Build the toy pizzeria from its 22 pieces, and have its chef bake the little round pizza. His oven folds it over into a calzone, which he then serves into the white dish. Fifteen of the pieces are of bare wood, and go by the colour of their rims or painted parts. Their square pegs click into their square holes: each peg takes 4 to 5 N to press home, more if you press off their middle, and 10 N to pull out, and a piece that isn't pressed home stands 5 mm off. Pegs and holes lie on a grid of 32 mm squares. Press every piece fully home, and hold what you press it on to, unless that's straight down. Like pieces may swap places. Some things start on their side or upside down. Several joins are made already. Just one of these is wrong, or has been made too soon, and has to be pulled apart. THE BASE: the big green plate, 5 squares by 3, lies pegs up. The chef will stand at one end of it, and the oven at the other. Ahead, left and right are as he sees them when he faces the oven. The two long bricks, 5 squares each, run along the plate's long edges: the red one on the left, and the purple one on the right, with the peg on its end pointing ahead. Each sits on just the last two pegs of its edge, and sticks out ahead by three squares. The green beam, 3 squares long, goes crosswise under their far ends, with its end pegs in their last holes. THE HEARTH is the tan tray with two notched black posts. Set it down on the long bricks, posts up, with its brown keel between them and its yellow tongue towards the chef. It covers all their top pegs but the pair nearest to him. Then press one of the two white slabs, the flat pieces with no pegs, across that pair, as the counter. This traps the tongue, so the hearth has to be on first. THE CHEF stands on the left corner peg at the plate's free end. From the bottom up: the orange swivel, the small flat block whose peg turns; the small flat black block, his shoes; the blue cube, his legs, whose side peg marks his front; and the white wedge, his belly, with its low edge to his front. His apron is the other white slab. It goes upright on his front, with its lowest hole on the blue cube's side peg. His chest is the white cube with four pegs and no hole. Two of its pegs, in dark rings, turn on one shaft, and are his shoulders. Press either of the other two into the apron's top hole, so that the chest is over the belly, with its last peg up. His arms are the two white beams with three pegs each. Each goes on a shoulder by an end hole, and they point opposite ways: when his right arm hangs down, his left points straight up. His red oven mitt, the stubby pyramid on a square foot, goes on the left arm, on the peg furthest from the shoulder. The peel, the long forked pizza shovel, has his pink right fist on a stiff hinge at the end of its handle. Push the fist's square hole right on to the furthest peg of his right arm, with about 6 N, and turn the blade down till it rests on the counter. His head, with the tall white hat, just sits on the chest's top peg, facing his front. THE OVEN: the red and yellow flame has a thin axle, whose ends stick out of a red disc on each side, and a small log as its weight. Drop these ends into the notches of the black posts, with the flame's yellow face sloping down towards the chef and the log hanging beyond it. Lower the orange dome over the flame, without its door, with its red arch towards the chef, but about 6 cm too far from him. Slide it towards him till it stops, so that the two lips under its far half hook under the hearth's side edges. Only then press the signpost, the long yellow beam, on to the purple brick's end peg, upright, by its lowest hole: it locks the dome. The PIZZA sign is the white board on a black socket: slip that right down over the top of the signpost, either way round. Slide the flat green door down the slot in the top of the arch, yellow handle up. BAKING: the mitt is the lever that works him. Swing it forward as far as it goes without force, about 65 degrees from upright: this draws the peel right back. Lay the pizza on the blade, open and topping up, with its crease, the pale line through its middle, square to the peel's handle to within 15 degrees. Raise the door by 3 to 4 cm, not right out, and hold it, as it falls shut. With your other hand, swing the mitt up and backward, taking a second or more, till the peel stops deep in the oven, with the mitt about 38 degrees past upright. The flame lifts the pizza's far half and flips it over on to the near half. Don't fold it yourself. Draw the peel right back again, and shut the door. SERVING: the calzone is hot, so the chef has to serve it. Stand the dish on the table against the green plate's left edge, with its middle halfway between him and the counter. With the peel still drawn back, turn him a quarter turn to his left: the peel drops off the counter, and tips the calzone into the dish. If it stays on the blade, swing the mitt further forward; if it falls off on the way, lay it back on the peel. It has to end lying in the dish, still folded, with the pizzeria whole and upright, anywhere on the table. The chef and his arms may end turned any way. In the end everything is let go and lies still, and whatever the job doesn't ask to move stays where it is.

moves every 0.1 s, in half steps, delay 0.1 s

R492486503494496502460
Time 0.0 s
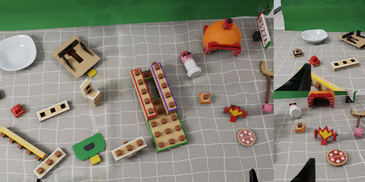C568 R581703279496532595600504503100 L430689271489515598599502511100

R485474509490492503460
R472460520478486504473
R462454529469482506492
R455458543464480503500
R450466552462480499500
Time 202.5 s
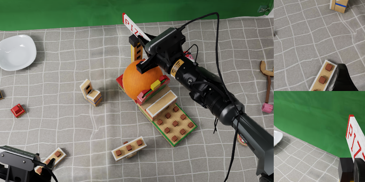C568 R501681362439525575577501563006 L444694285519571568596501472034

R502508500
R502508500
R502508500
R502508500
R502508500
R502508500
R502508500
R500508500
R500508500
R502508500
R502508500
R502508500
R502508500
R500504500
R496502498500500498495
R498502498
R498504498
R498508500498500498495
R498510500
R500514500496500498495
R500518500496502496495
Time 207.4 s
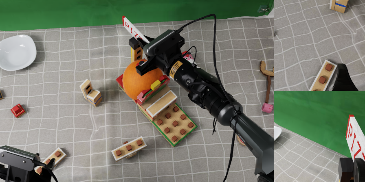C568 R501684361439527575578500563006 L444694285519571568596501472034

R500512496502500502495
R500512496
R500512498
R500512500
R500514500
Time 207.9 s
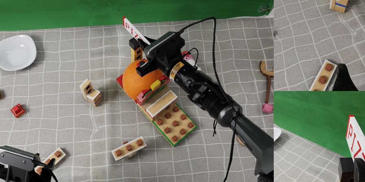C568 R501685361439526575578500563006 L444694285519571568596501472034

R500516500
R500516500
R500514500
R500512500
R500510500
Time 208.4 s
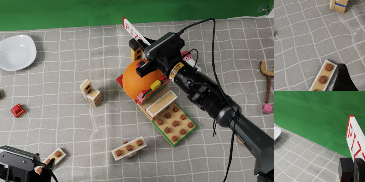C568 R501686361439526575578500563006 L444694285519571568596501472034

R500510500
R500510500
R500510500
R500508498
R500506498
R500504500
R500504500
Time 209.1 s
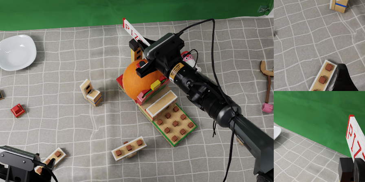C568 R501687361439526575578500563006 L444694285519571568596501472034

R500504498
R500504498
R500504498
R500504500
R500504500
hold
hold
hold
R500504500500500500519
R500502498500500500519
R500502500500500500513
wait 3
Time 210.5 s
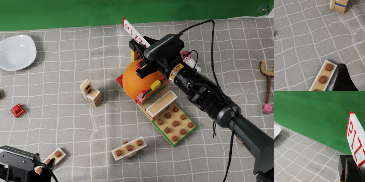C568 R501688361439527575578500563024 L444694285519571568596501472034

R498496500
R511492485
R524488470
R537480455
R546468447
R552464450502504498500
R552462452498508496500
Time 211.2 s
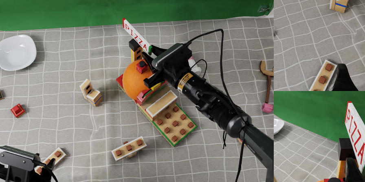C568 R507687352439528574578500563024 L444694285519571568596501472034

R555468456491518489500
R561478458481526485500
R563494457473530480500
R562506452467528480500
R559522458463526483534
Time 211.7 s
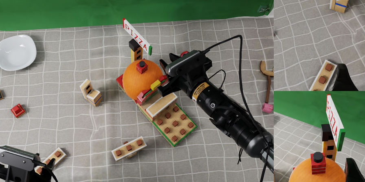C568 R519683344455543579587498550024 L444694285519571568596501472034

R557536462461522483534
R554546472461522485519
R551548484463522485500
R552550498465524489500
R554560508465526491500
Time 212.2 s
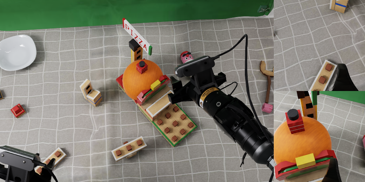C568 R530692338473567569593500537057 L444694285519571568596501472034

R539548509474518494500
R540552507472518494500
R542556505468520494500
R532542504476516494500
R536548499472518494500
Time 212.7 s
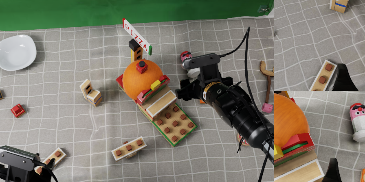C568 R537703340484580558597502524057 L444694285519571568596501472034

R542554497470520494500
R549562494464524493500
R547562489462524493500
R535542491472518496500
R529534488476514498500
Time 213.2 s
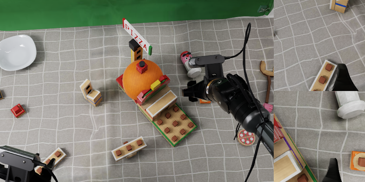C568 R546716339496592540599500511057 L444694285519571568596501472034

R525528490478514498500
R521526489480512499500
R519522489482510497500
R512518495488508499500
R508516499492506499500
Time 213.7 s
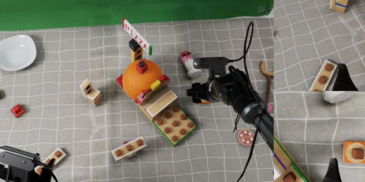C568 R549722337499596529600500504057 L444694285519571568596501472034

R506516500496504500500
R506516502
R506516504498504500500
R506514502
R504508500
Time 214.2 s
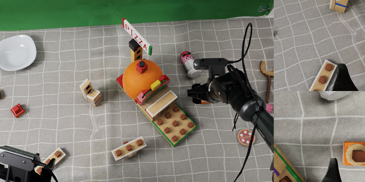C568 R550725338499596527600500503057 L444694285519571568596501472034

R504504500
R504502498
R504502498
R504502498
R504502498
R504502498
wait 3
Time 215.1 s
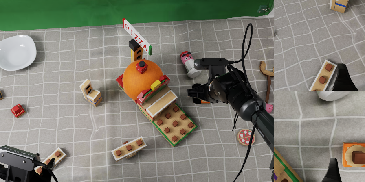C568 R550725338499596527600500502057 L444694285519571568596501472034

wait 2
R502512502
R502522504498502498500
R502522504
R500520506
R499516508
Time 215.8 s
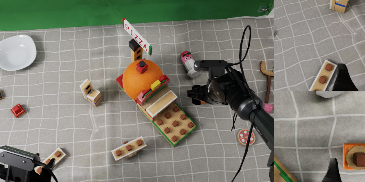C568 R550728338500597525600500500057 L444694285519571568596501472034

R499514510
R501514510
R501514508
R501512508
R501510508
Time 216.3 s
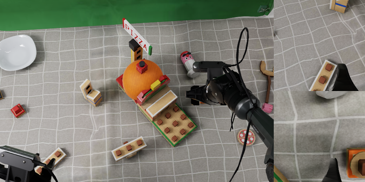C568 R550732339500597525600500500057 L444694285519571568596501472034

R502506506
R502502506
R504500506
R504498504
R502498504
R502498504
R502498504
R502498504
R502498504
R502498504
R502498504
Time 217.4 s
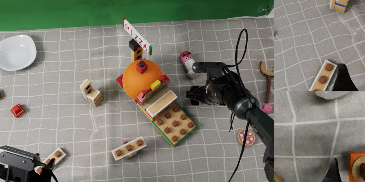C568 R550733339500597526600500500057 L444694285519571568596501472034

hold
hold
hold
R500498502500498500461
R500498500500498500461
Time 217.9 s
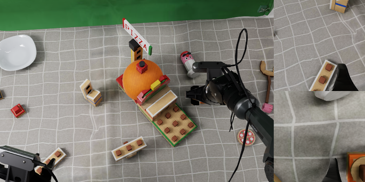C568 R550733339500597526600500500042 L444694285519571568596501472034

R500498502500500500476
R500498502500500500488
R500498500500500500488
R500498500500500500488
R500492500
R500484500
R500468500
R500450500
R498454502
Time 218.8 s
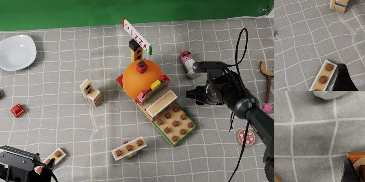C568 R551732339501597525600499500030 L444694285519571568596501472034

R498464502
R498478502
R498482502
R498482502
R498484502
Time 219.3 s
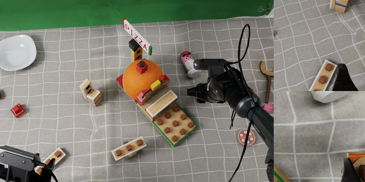C568 R551729339501597525600499500030 L444694285519571568596501472034

R498484502
R498484502
R498484502
R498484502
R498484502
R498490502
R498494500
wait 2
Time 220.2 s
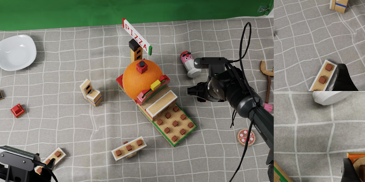C568 R551727339501597526600499500030 L444694285519571568596501472034

R485490489500492502490
R472484478500484502490
R457476461498474500490
R444476444498468500490
R452482448496472500490
R452486444496470500490
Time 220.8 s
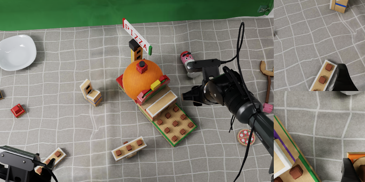C568 R543721334496596527599499516030 L444694285519571568596501472034

R448488438496466500490
R456494447496470500490
R454496440498468500490
R453498432498466500490
R462500445498472500490
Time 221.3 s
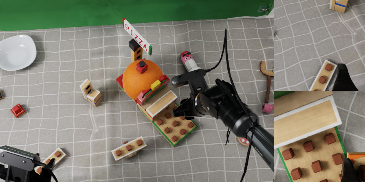C568 R536719324491597524594499535030 L444694285519571568596501472034

R460502445500470500490
R462506445500468500490
R466508447500472500490
R469510454500474502490
R473512460502478502490
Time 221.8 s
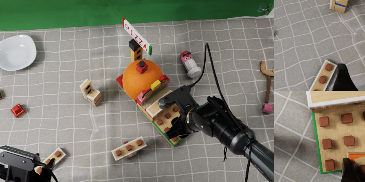C568 R529719313487597521584499554030 L444694285519571568596501472034

R477512464502480502490
R480512470502484502490
R485514481500490502490
R491518489
R492522495
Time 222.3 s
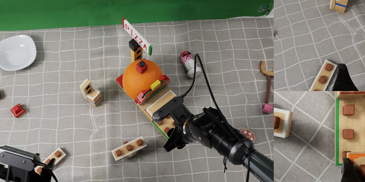C568 R526720307484597520578499563030 L444694285519571568596501472034

R494524496
R494528496
R494528494
R494524494
R496520494
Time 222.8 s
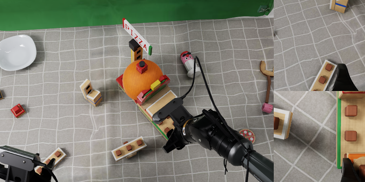C568 R526722308483596521577499563031 L444694285519571568596501472034

R496518494
R496518494
R496518494
R496518494
R496512496
R498506498
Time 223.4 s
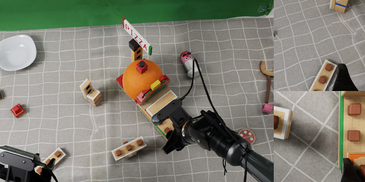C568 R525724307484597520577500563031 L444694285519571568596501472034

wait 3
R498504500
R498506500
R498508500
R498508498
R498506498
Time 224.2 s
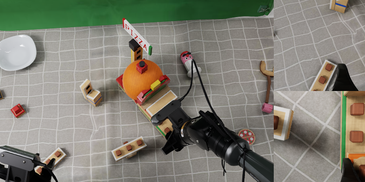C568 R525725307484597520577500564031 L444694285519571568596501472034

hold
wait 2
R500504500
R500506500
R500508500
R500508500
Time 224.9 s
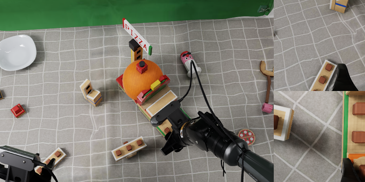C568 R525726307484597520577500564031 L444694285519571568596501472034

R502508498
R504508494498500498490
R504506496
R504504496
R502502498
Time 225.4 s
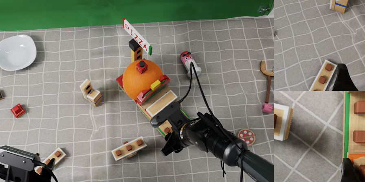C568 R525727307484597520577500564031 L444694285519571568596501472034

R502498500500502500490
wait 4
R500502500
R500504500
R500506500
R498510500
R500516498
R504522496498500498490
R504522494496500496490
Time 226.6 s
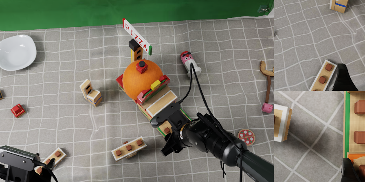C568 R525728307483596520577500563031 L444694285519571568596501472033

R507524490494500496490
R509526489494500494490
R509528487492498493490
R511530487492498493490
R511528485493498491490
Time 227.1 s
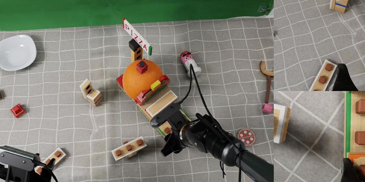C568 R525729307484597520578500563031 L444694285519571568596501472033

R511528485493500491490
R511528485492500493490
R511528485490500493490
R511528485490498493490
R509518491494498496490
R504508496498500498490
R502500498500500498490
R500492502502500500490
R498490500
R500488500
R500492500
R500496500
R500496500
R500496500
R500496500
R500496500
R500494500
R500496500
R500496500
R500496500
R500496500
R500496500
R500496500
R500496500
hold
R500496500500498500514
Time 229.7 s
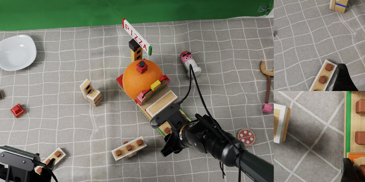C568 R525729307484597520578500563031 L444694285519571568596501472033

R500496500500498500505
hold
hold
hold
hold
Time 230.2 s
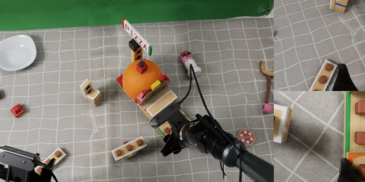C568 R525729307484596521578500563036 L444694285519571568596501472033

hold
R502480496 L487498517498492500525
R507458492 L473496534494486498525
R519444493502502504500 L458496557490478499512
R528440498504504506500 L447494570490474499500
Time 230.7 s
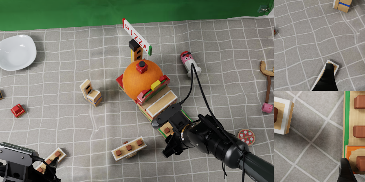C568 R526724305484597520577499564036 L441694289517573566597498477058

R534446500503506508500 L443496572492472501500
R550452498505510512500 L441500570492472501500
R563454495507510515500 L441504570492474501500
R569454495509512517500 L439504570494474502500
R546466497507508513500 L454502551496482502500
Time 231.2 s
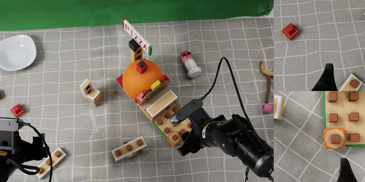C568 R537712304477594526580503560036 L430696302505579561600497495058

R546468495509508513500 L454506549498482502500
R555464492513510515500 L450512554496480500500
R567456489517514517500 L441516564496476502500
R546466495515510513500 L454510549498482502500
R545468491517512511500 L454514549498482502500
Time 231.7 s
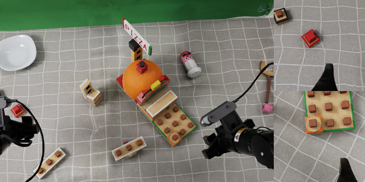C568 R549705302471589535584506554036 L421699312498582557600497509058

R553466486521514512500 L448520552498482502500
R565462483525516514500 L439524560496478502500
R562464480527516512500 L435530561496478502500
R554470480529516510500 L433532559498476502500
R552472480529516508500 L436534557498478502500
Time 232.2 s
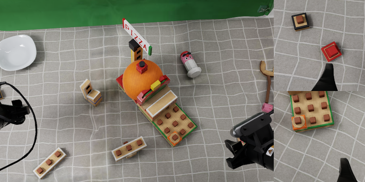C568 R560698297469580551588504547036 L411706323491585552597497523058

R541478485524514506500 L436538553498478504500
R531482490520510503500 L436542551498478504500
R525488494516510503500 L436542549500480504500
R516492497512508501500 L455526535502486502500
R510496503508506503500 L460522531502488502500
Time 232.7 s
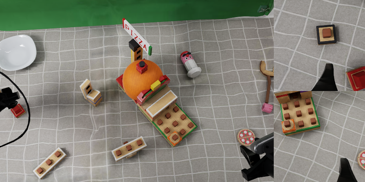C568 R567695293471572563591500542036 L400716331483587546593499536058

R506496506504504502500 L464522529502490502500
R504496506 L462524529502490502500
R504496506 L466520524502490502500
R504496506 L472514522502492504500
R502498506 L481506517502494504500
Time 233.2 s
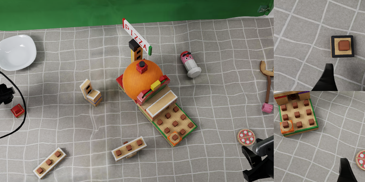C568 R567695293471572563591500542036 L394722335480588544591499542058

R502498504 L485504515
R502498504 L487506515
R502496506 L489508517
R502496506 L489508517
R502498504 L487508517
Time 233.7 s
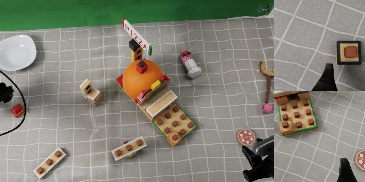C568 R567695293471572563591500542036 L393724337479588543590500543058

R502498504 L487506515
R502498506 L489502513
R502496506 L491498509
R502496506 L493494510
R502498504 L493494510
